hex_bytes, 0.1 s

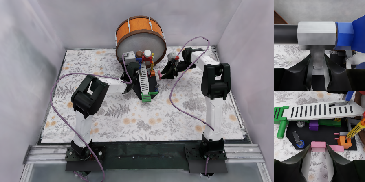R 137 757 561, -96 27 -10, -11 -2 99, 27. L -64 765 629, -12 29 95, 99 1 12, 19. Camera 853, -2 86 51, 100 2 0

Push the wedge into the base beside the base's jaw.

800800800800800800FFF80880081F80B8057FDFFF
